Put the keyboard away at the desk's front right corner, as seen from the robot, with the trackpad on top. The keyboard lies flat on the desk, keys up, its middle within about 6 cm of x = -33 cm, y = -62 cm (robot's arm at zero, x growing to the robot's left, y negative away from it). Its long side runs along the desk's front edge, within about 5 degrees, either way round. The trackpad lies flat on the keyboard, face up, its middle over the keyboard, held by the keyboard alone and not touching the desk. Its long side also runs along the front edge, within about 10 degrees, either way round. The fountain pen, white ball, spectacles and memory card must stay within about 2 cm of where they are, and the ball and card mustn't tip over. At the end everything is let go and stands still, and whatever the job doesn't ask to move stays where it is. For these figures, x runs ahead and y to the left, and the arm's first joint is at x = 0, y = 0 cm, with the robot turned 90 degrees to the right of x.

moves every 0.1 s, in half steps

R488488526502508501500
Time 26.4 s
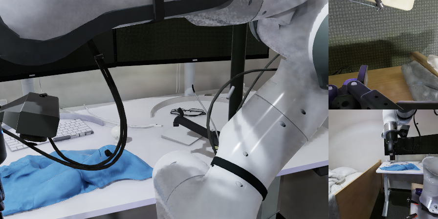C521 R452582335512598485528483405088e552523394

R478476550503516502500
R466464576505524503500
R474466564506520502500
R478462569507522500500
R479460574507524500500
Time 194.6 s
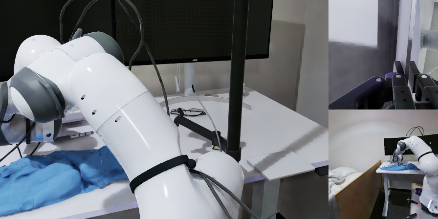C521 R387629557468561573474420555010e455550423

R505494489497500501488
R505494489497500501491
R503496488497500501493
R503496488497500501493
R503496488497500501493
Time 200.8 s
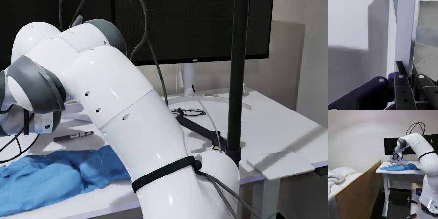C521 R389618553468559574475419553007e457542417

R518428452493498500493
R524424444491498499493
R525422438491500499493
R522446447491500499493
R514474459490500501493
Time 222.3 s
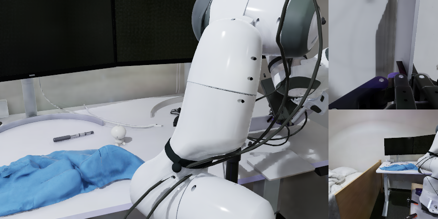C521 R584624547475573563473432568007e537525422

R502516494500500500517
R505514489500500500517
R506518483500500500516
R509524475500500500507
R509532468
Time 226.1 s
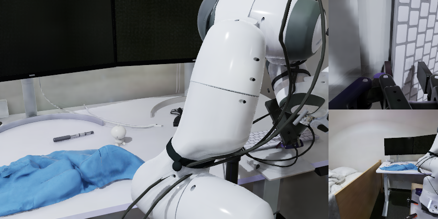C521 R587638536478580556470440574036e540526422

R503496499478504493505
R507496497480504494507
R508498495482504495500
R510496492486504496500
R510498488489502498500
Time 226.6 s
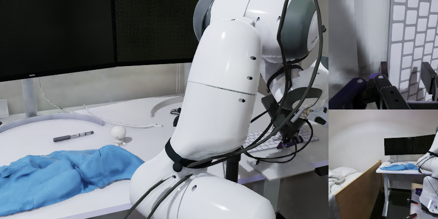C521 R588638536481585549468448579044e538526423

R511490483494502501500
R510480480
R509458468504502505506
R505438456509502508506
R503420440515500510500
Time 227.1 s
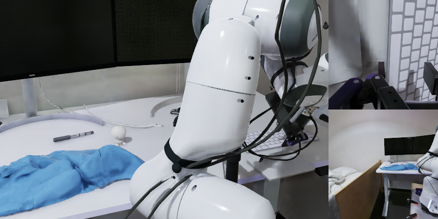C521 R591634534482584552469445578050e537524420

R501412427519498512500
R497406422523498512500
R494404420523496512500
R488432438515496510500
R486460455507496507500
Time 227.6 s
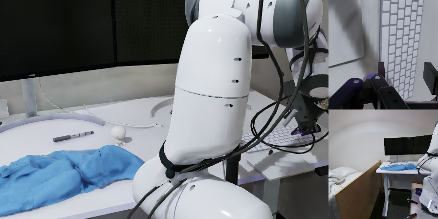C521 R593618524478575562472434570050e533518409

R481484474504498505500
R482496484
R486500489
R488498490
R491496492
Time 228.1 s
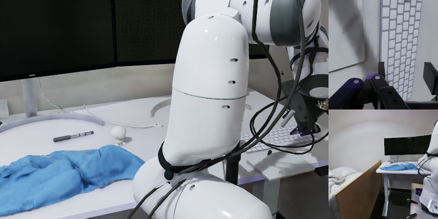C521 R591618522476574562473433569050e531517407

R494494494
R498494496
R499496497
hold
hold
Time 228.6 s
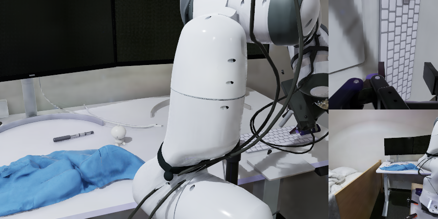C521 R591617521476574563473433569050e531517406

hold
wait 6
R505504473508498503500
R508508443516498508500
R509508434518498509500
R511506415522498509500
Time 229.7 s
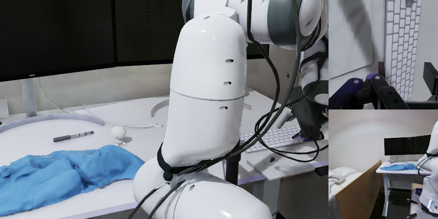C521 R592619515473569567475427564050e531516405

R509502408525498509500
R503498421522498507500
R501500416523498508500
R501498420523498508500
R501498425522498509500
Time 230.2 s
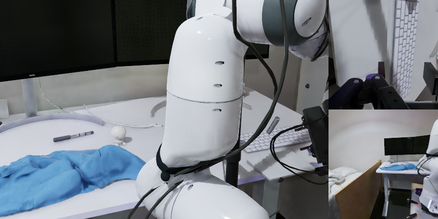C521 R594620500468556577479417552050e531515400

R503500431519500507500
R503500443516500505500
R500498455514500504500
R499498464510500504500
R499496471508500503500
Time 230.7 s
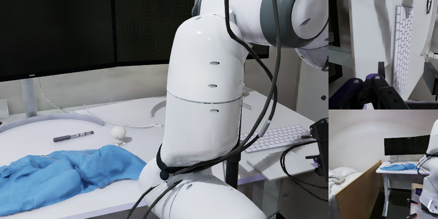C521 R595620491466547581482412544050e533515397

R500498474508500503500
R502498475508500503500
R502498475506500502500
R504500474505500503500
R503500481
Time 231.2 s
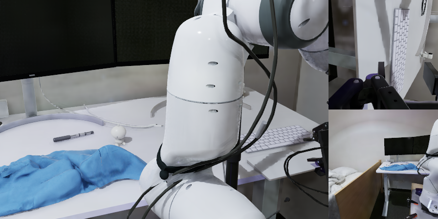C521 R595620487465543583483410540050e533515396

R504502486
R503502492
R502502494
R502502494
R502504494
R502504494
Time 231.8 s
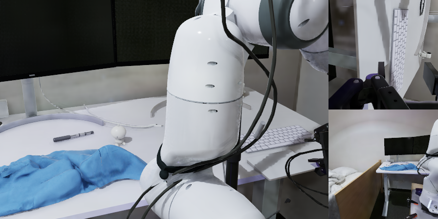C521 R595620486465542584484409539050e534515396

R500504496
hold
hold
hold
hold
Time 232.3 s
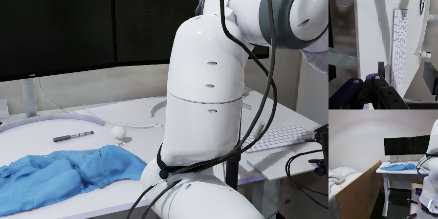C521 R595620486465542584484409539050e534515396

hold
hold
hold
hold
hold
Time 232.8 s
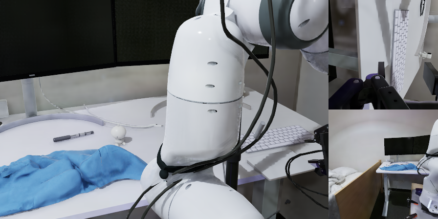C521 R595620486465542583484409539050e535516396

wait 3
R497524493514500504500
R491550487529500511500
R488572481539502517500
R489590476546504520500
R494588484545504519500e619574573
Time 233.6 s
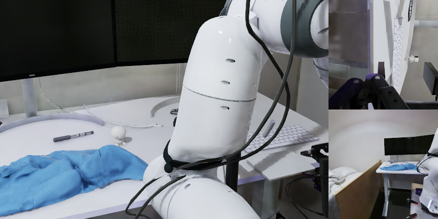C521 R591629482460524589491403522050e545520400

R498578496543506518500e613584579
R502564515536504514500
R506552532530502509500
R505534541520500506500
R504520545512500503500e520542558
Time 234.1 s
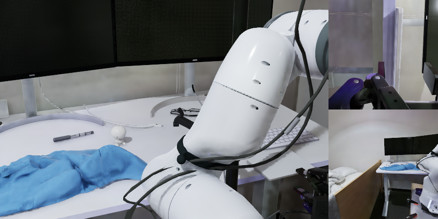C521 R588640483461502592501400502050e561532410

R502508546507500500500e499524549
R499500547
R497498543
R499498535
R502500527
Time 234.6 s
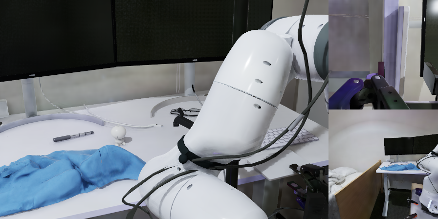C521 R586640490459499591501400499050e561535415

R504502524
R504502524
R504504524
R502504527
R502506527
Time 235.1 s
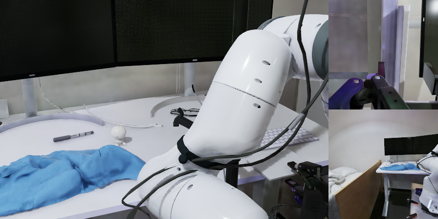C521 R585640492459498591501400499050e560535416

R504506524497504498460
R504508519497504498460
R506508516497504498460
R508508514497504498463
R509508513497504498473
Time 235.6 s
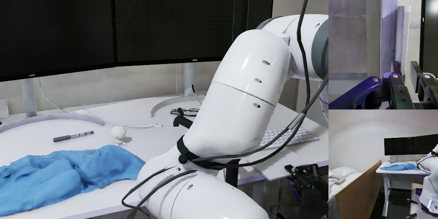C521 R585640494459498591501400499013e559535417

R509508513497504498483
R507506511497504498492
R506504509498502499492
R504502505498502499492
hold
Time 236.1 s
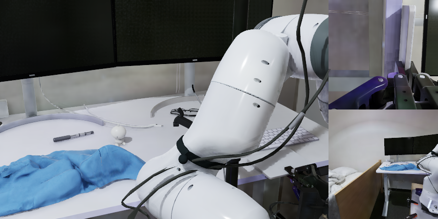C521 R585640495461499592500400499008e559535418

hold
hold
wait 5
R501492498
R501482498
R501464503494500498492
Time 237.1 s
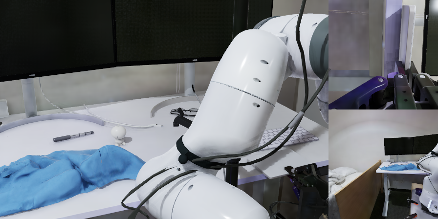C521 R586640495461500592500400500008e558534418

R498446506489500498492
R495428516484500495492
R488412523480500494492
R482410543477500492492
R480414558474498493492
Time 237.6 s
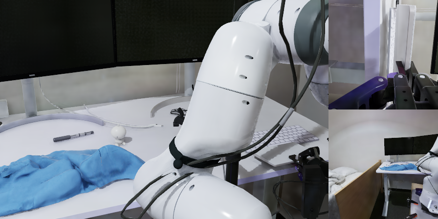C521 R590633502463514592494401513008e549527415

R477434544482498495492
R479444551480496494492
R490456557478498493492
R493466548482496495492
R495462561478496493492
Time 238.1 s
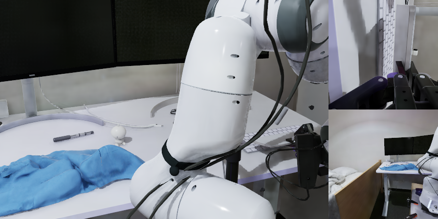C521 R590626512467529590489404527008e540521412

R497462569475494494492
R497466557480494494492
R498462567478494493492
R502462572475496491492
R501468562478496493492
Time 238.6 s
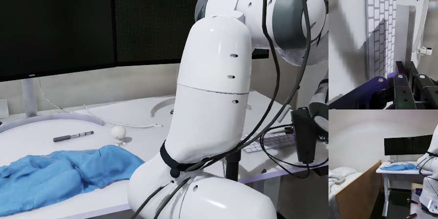C521 R592621524469544584484410541008e536521414

R499466568478496493492
R500470564478496493492
R502478560478496493492
R500492557483496494492
R499506549486496496492
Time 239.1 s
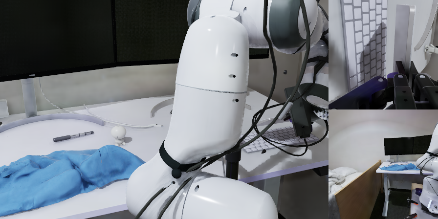C521 R593616535472555579481417552008e534521417

R498518541489496498492
R497524531491494499492
R495524523494494501492
R493522519494494501492
R492520516497494501492
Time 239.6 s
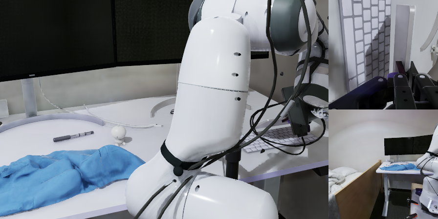C521 R593620539473558577480419555008e535523420

R489518517
R489516517
R490510515
R492504512
R491500511
